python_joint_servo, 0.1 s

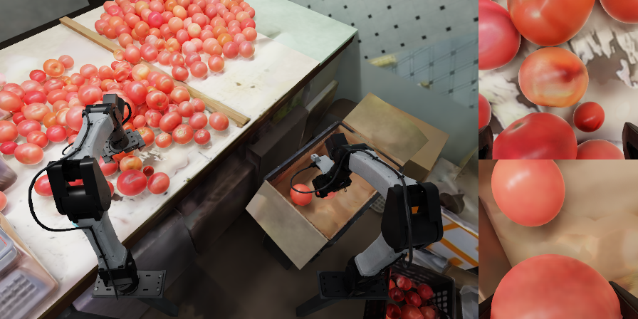R joints 9 94 64 -56 -1 -16, 295 -292 68, 7 4 -100, 43 -90 0, 65. L joints 7 109 96 -68 -5 -26, 395 407 129, 15 11 -98, 55 -83 -1, 91. Camera -165 27 923, 57 -2 -82, 0 -100 2
right.servo_j([0.163, 1.645, 1.122, -0.975, -0.025, -0.285])
right.gripper.move(0.065)
left.servo_j([0.125, 1.909, 1.682, -1.179, -0.086, -0.457])
left.gripper.move(0.091)

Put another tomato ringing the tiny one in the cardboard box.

right.servo_j([0.134, 1.664, 1.056, -0.891, -0.028, -0.309])
right.gripper.move(0.063)
left.servo_j([0.127, 1.926, 1.633, -1.107, -0.097, -0.514])
left.gripper.move(0.092)
